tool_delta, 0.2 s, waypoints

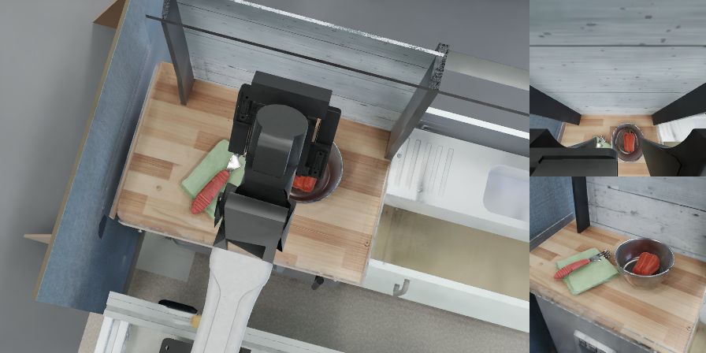R 30 1194 279, 19 65 73, 97 1 -26, 74. Camera 1422, 0 98 18, 100 0 0

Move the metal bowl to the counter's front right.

R491499502500500500468
